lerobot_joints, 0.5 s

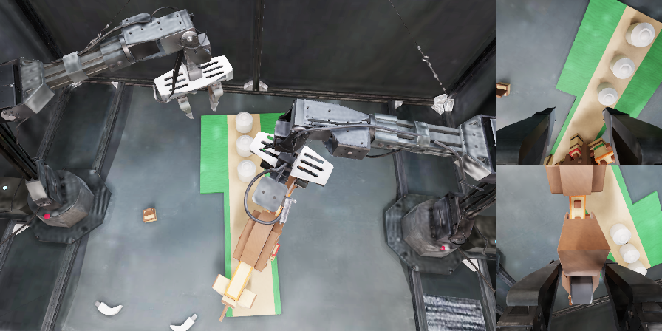R joints -3 6 -10 -1 93 -69, 29 -81 234, 0 0 -100, 41 91 1, 40. L joints 26 7 -14 1 96 -96, 169 113 252, 0 0 -100, 51 -86 0, 46. Camera -260 -17 867, 44 2 -90, 8 -100 1
{"right_j1.pos": -2.6, "right_j2.pos": 5.8, "right_j3.pos": -9.8, "right_j4.pos": -0.8, "right_j5.pos": 92.7, "right_j6.pos": -69.1, "right_grip.pos": 64, "left_j1.pos": 25.8, "left_j2.pos": 7.4, "left_j3.pos": -14.3, "left_j4.pos": 0.6, "left_j5.pos": 96.4, "left_j6.pos": -95.9, "left_grip.pos": 73}

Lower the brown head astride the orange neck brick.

{"right_j1.pos": -1.9, "right_j2.pos": 5.7, "right_j3.pos": -7.7, "right_j4.pos": -0.6, "right_j5.pos": 90.8, "right_j6.pos": -68.5, "right_grip.pos": 0, "left_j1.pos": 25.8, "left_j2.pos": 7.4, "left_j3.pos": -14.3, "left_j4.pos": 0.6, "left_j5.pos": 96.4, "left_j6.pos": -95.9, "left_grip.pos": 74}
